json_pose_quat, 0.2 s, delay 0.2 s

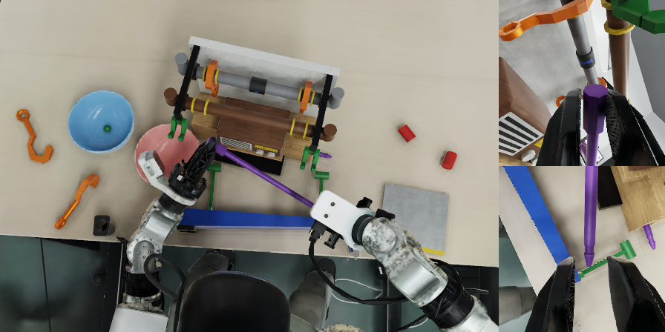R 228 -114 129, 35 52 -78, 91 -38 16, 24. L 305 92 189, 80 -44 40, -51 -18 84, 17. Camera 77 -5 940, 26 3 -97, 13 -99 0
{"right": {"position": [0.228, -0.114, 0.129], "rotation": [0.117, -0.769, -0.546, -0.311], "gripper": 0.024}, "left": {"position": [0.305, 0.092, 0.189], "rotation": [0.616, 0.520, 0.176, 0.565], "gripper": 0.017}}

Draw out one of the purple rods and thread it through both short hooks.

{"right": {"position": [0.230, -0.119, 0.129], "rotation": [0.102, -0.800, -0.488, -0.333]}, "left": {"position": [0.308, 0.133, 0.187], "rotation": [0.613, 0.520, 0.198, 0.561], "gripper": 0.001}}
